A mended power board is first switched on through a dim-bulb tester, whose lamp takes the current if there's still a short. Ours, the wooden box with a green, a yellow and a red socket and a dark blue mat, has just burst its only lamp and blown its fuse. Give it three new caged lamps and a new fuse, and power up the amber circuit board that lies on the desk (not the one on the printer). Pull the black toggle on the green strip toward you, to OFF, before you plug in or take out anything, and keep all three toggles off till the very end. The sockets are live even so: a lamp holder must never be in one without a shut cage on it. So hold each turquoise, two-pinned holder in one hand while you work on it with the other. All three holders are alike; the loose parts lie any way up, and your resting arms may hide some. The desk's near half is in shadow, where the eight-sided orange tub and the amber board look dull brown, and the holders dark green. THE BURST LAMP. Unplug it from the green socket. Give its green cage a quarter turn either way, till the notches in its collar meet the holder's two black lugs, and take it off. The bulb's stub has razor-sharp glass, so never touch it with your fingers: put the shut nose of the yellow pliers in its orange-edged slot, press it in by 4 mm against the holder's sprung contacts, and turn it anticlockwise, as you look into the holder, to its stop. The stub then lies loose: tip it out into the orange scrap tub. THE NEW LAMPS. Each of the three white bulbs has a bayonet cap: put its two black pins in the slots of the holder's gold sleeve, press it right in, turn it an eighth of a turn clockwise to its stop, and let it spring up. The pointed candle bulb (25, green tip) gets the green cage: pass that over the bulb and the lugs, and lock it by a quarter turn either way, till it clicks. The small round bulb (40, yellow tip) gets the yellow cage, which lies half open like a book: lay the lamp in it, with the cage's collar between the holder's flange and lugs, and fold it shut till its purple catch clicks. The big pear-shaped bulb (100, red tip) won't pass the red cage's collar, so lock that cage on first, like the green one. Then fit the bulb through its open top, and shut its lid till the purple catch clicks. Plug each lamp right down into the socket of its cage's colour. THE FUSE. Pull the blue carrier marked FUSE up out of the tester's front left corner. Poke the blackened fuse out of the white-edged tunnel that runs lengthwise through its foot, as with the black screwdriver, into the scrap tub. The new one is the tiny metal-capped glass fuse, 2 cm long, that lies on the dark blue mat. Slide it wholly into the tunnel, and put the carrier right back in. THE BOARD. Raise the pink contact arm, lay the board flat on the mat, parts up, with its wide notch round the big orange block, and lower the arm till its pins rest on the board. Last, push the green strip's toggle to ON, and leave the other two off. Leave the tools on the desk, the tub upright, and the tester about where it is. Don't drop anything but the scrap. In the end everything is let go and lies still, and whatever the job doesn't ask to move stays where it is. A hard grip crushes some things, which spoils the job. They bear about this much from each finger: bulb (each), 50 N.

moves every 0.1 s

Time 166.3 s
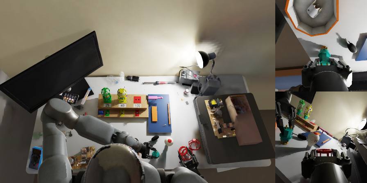C563 R574811310469524592580454539054e616710207 L536818301565575490516499599034e407722333

hold
R500486499 L500485500
R500471499 L500470500
R495458503502498499490 L502458499498498499490
R491455505503496498490 L502457497495497500490
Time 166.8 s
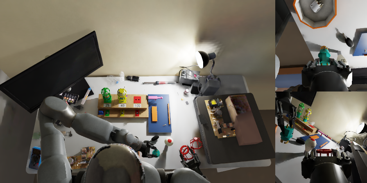C563 R573800310468524591578452540054e618700209 L536807301564576489513503599034e404718333

R483461508505491494490 L501468494490494500490
R477468511507488491490 L502479494487492500490
R485480509506492495490 L499493495491494501490e498495500
R484481509506491495490e507491513 L501492496490494500490e499494501
